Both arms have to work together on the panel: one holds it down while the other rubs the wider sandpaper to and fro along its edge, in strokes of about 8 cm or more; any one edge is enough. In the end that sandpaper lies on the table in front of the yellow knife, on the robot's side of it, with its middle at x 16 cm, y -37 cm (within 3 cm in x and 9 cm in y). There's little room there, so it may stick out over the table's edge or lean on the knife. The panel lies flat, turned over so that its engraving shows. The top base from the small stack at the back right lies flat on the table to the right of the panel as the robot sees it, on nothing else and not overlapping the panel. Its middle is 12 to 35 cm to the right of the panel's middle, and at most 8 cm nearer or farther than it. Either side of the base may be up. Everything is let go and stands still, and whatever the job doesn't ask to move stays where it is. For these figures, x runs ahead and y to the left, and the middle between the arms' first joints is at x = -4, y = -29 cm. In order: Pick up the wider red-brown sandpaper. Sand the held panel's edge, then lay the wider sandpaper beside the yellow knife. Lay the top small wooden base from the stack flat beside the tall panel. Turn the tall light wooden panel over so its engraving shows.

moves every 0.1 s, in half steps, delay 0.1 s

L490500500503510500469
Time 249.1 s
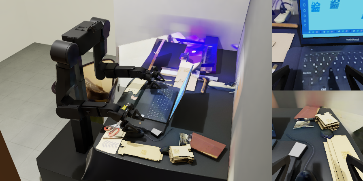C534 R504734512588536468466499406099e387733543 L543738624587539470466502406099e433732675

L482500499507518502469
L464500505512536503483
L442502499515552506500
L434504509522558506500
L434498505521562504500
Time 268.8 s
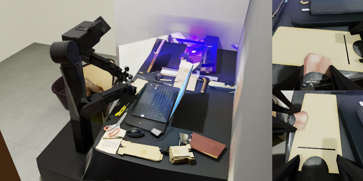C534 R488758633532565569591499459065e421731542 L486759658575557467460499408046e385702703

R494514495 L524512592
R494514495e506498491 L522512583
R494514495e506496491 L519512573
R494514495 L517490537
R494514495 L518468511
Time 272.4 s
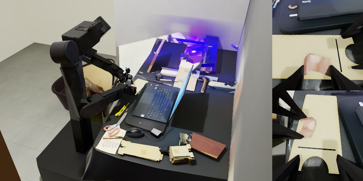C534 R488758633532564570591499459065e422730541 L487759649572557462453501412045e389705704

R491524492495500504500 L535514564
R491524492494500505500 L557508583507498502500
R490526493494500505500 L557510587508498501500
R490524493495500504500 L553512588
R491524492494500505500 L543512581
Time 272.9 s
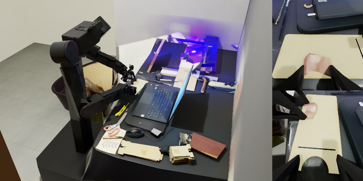C534 R488758633532564570591499459065e422730541 L494759663571558460452499412045e395701711

R490524493494500505500 L538512574
R491524492495500504500 L513512520
R491524492495500504500 L491512474
R491526492494500505500 L463508437
R491526492494500505500 L443512413
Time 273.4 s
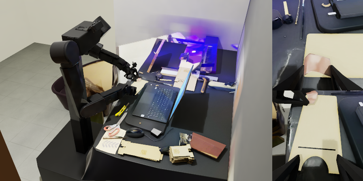C534 R488758633532564570591499459065e422730541 L498758671573559464454503411045e398699715

R491524492494500505500 L440510403494502502500
R490524493494500505500 L445506406
R491524494495500504500 L451506417
R490526493495500504500 L455508423
R491526492494500505500e502498493 L483512480
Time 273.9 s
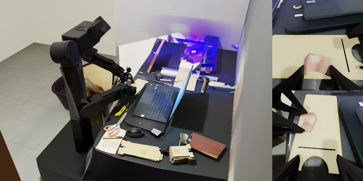C534 R488758633532564570591499459065e422730541 L488759651573557463453502412045e390704705

R490526493494500505500e502498493 L503518528
R490524493494498505500 L535512564
R490526493495500504500 L555508581505500504500
R490526493495500504500 L557508587506498501500
R490526493494500505500 L554510589504498499500
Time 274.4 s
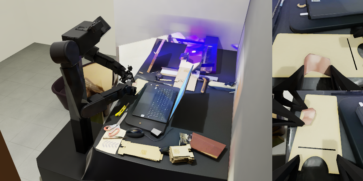C534 R488758633532564570591499459065e423730540 L490758657571558460452498412045e392702709

R490526493494500505500 L543514581
R490526493494500505500 L539512573506498501500
R490526493494500505500 L520494547
R490526493494500505500 L502476526
R492520496494500505500 L495464506
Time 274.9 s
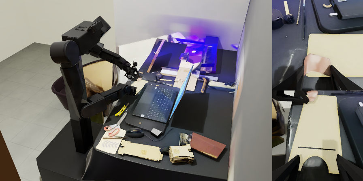C534 R488758633532564570591499459065e423730540 L500757674571559462453500412045e400698718

R496514498494500505500 L496462498
R496514498495500504500 L503476498
R496514498 L504488499
R496514498
R496514498
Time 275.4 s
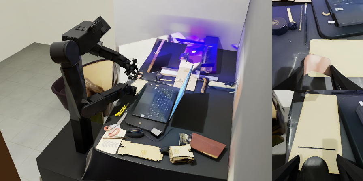C534 R488758633532565569591499459065e423730540 L499752674571558461452500412045e398695719

R496514498
R496514498
R496514498
R496514498
R496514498
R496514498
R496514498
R496514498
R496514498
R492516499
R489518498496500505500
R478520501498496507500
R470520503498494507500
R459520505496490505500
R450520510498488504500
R442520513498486504500
R439522515496484505500
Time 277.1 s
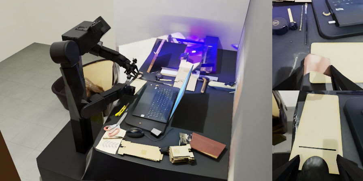C534 R485758633528565571593499463065e423730539 L500752674572558461452500412045e398695719

R438522517496484505500
R439522515498486507500
R447522512498488507500
R453522510498490507500
R463522507498494507500
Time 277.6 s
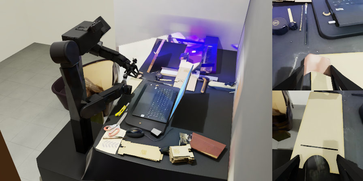C534 R478758635522565573596499472065e422730538 L500752674572558461452500412045e398695719

R468522507498496507500
R468520507499496506500
R468520507499496506500
R469522506498496507500
R469520506498496507500
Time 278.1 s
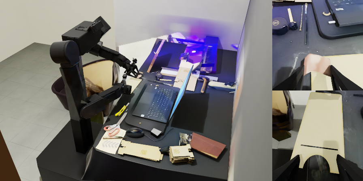C534 R477758636522565573596499472065e422730538 L500752674572558461452500412045e398695719

R469520506498496507500
R469520506496496505500
R471520504496496505500
R470520507498496507500
R472520506498498507500
R472520506498498507500
R472520506498496507500
R472520506498496507500
R472522506496498505500
R472520506496498505500
R472520506498496507500
R472520506499496506500
R474520505499496506500
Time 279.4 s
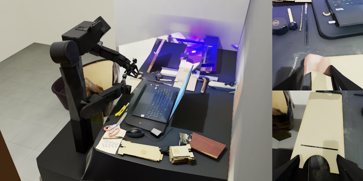C534 R477758636522565573596499472065e422730538 L500752674572558461452500412045e398695719

R474522505496498505500
R475520504496498505500
R475520504496498505500
R478516507496496505500
R480512507496496505500
R486496508499498506500
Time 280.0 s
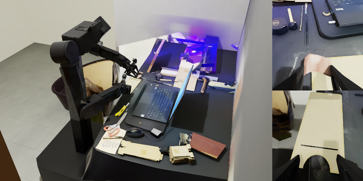C534 R476758636521565573596499473065e422730538 L500752674572558461452500412045e398695719

R491478512
R497460500501502502500 L500498493
R504440492503506498500 L498498487
R514430452506518495500 L488492454501508502500
R525420416511528492500 L479486421502516503500
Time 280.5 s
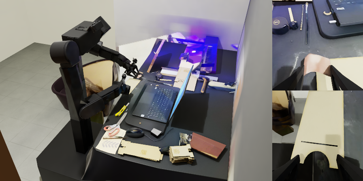C534 R474757631519571567595503470065e419729536 L499752674571560462453501412045e398696718

R533422383512536489500 L472478386501522502500
R534426372510540490500 L468476370500522503500
R533426371509542488500 L470470360498522501500
R534424372508540487500 L475466359497522500500
R536428374509538488500 L470472363497520500500
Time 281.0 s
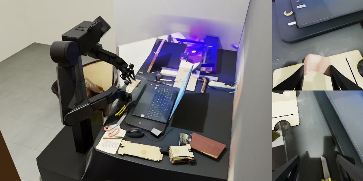C534 R482749596542571556579502439065e404725519 L489751649558568455437501422045e399702713

R544432372506540488500e452480466 L465476366500520500500
R556440374506540488500e468484474 L458482367500518500500
R563444381508538487500 L456484368498518497500
R571452375504536489500 L452490369497516500500
R578456370503536490500 L453492373500516500500
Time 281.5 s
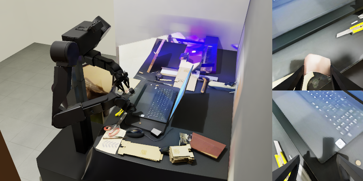C534 R492742561560570539553501415065e395719508 L478750620548572450425504434045e400714699

R584456365501538492500 L453490370499516498500
R579458369504538492500 L453496373500516500500
R580464370503534490500 L453508380500514503500
R582470372501530492500 L459514388503514500500
R590478373502522493500 L468524414501510502500
